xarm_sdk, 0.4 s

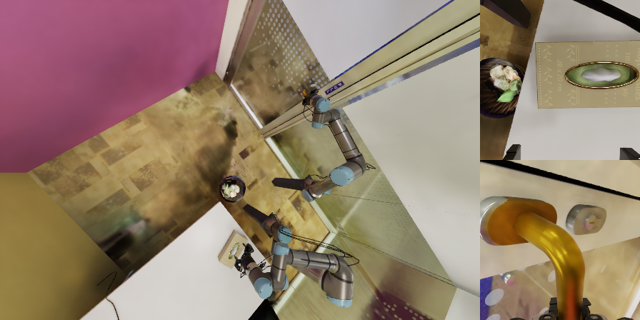R 762 -505 1015, 33 -59 -74, -23 70 -67, 20. L 222 601 942, 14 2 -99, -24 97 -2, 88. Camera 806 511 1909, -12 -28 -95, -60 -75 29
right.set_servo_cartesian([761.8, -505.5, 1014.5, -137.6, 5.1, -156.8])
right.set_gripper_position(193)
left.set_servo_cartesian([222.2, 601.1, 941.6, -179.1, 7.9, -165.8])
left.set_gripper_position(850)

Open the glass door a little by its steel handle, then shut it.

right.set_servo_cartesian([766.8, -505.2, 1031.8, -131.7, 19.2, -155.7])
right.set_gripper_position(0)
left.set_servo_cartesian([165.0, 695.6, 888.4, -179.9, 0.1, -161.4])
